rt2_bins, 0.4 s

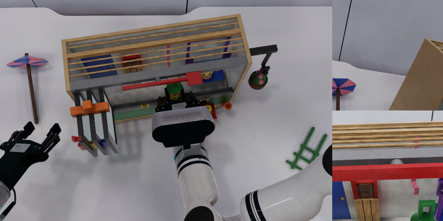R 419 -14 137, 84 14 -52, 16 -99 0, 23. L 330 238 190, 81 -31 -50, -16 -93 33, 53. Camera 156 4 868, 30 0 -96, -1 -100 0

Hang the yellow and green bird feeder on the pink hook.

0 130 128 128 127 126 126 197 128 128 128 128 128 128 3
